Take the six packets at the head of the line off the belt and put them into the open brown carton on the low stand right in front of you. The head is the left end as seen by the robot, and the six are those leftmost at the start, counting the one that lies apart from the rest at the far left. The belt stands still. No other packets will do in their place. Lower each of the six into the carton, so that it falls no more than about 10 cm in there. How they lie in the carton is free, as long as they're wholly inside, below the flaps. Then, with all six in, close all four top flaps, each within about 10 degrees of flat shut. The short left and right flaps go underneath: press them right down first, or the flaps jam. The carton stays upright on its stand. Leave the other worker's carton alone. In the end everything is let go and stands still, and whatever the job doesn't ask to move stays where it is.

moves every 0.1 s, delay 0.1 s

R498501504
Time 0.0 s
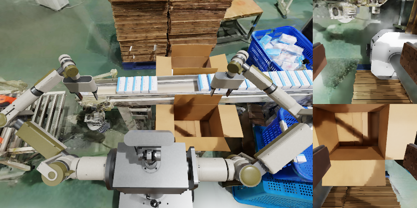C559 R587714394497600502600503499084 L396716393501600500600499501084

R490502516502501498500
R480506532504502497500
R469510545506502496500
R458514554508502495500
R447519558509502495500
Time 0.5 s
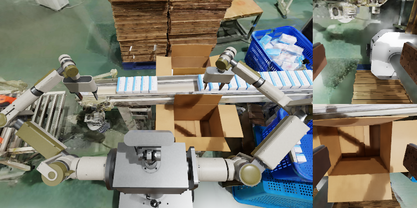C559 R575718415503599512600498494084 L396716393501600500600499501084

R436524560510501495500
R425529557511499495500
R416532550511498496500
R410534541511497498500
R410532530511496499500
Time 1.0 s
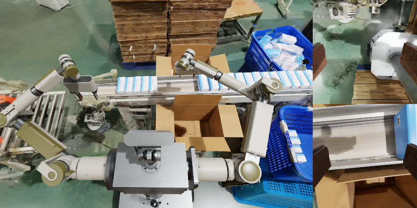C559 R541731444509594532599493493084 L396716393501600500600499501084

R410530518510495499500
R418527509509495500500
R430522502507496501500
R446516497505496501500
R470509496502498501500
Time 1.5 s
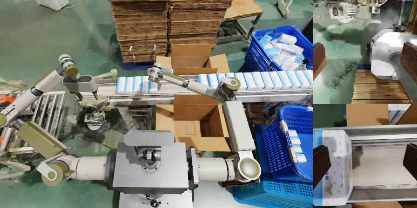C559 R498745453506587550600494500084 L396716393501600500600499501084

R488504496
R497500498
R499500498
R498500498
hold
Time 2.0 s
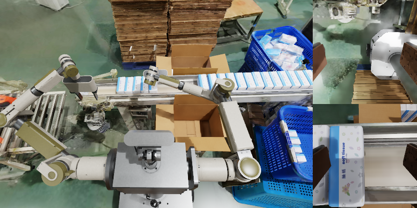C559 R495746453505587549600495500084 L396716393501600500600499501084

hold
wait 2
R501506501
R501512502
R501514502
R501514502
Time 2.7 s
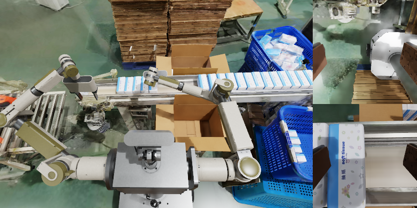C559 R495749453505587550600494500084 L396716393501600500600499501084

R502515502
R501510501
R500504500
R500503500
R501503500
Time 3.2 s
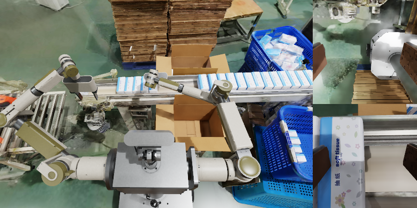C559 R496754454505587550600494500084 L396716393501600500600499501084

R501503500
R500504500
R500504500
R502502499
R504501499
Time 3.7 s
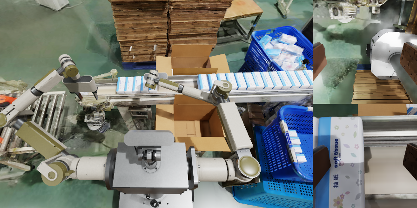C559 R496754454505586550600495500084 L396716393501600500600499501084

R506501500
R506501500
R506501500
R506501499
R506501500
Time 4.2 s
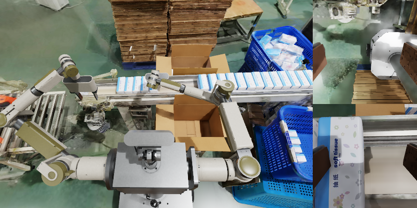C559 R498754454504586551600496500084 L396716393501600500600499501084

R507501500
R507501499
R506501500
R506501500
R506501500
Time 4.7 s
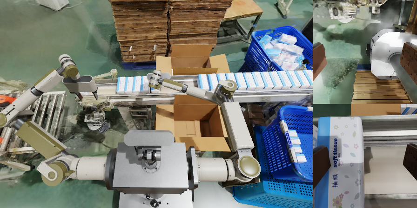C559 R500754454504586551600496500084 L396716393501600500600499501084

R507501500
R507501499
R505497500
R503494500
R497492500
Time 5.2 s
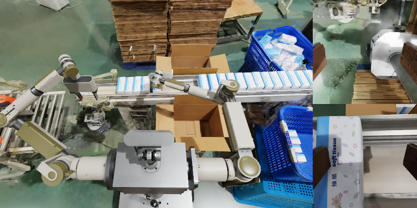C559 R503754454505587550600495500084 L396716393501600500600499501084

R492490500
R494494500
R493494500
R491492500
R491492500
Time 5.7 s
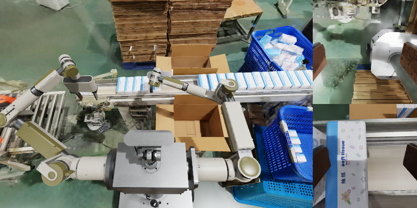C559 R501750454505587549600495499084 L396716393501600500600499501084

R495496500
R498499500
hold
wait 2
R496504498
R492507497
